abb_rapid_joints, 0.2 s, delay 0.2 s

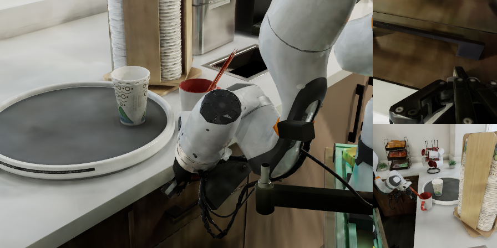R joints -92 -41 121 -156 -9 181 70, 426 61 -66, 35 -43 -83, 45 86 -25, 0. Camera 177 1014 613, 21 -86 -46, -97 -23 0
MoveAbsJ [-91.7,-41.0,120.8,-155.8,-9.4,181.4,70.0], vmax, fine, tool0;
g_MoveTo 0.0;

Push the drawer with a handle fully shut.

MoveAbsJ [-94.5,-44.7,122.7,-155.3,-8.8,184.0,71.0], vmax, fine, tool0;
g_MoveTo 0.1;
